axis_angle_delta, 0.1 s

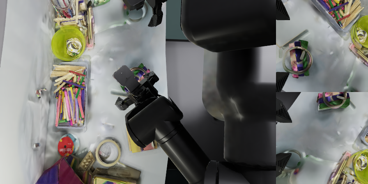R 166 -270 143, 16 12 -98, 60 -80 0, 70. L 200 -7 121, 24 -25 -94, -71 -71 0, 108. Camera 171 161 1131, 1 -15 -99, -100 -5 0

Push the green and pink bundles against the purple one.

done
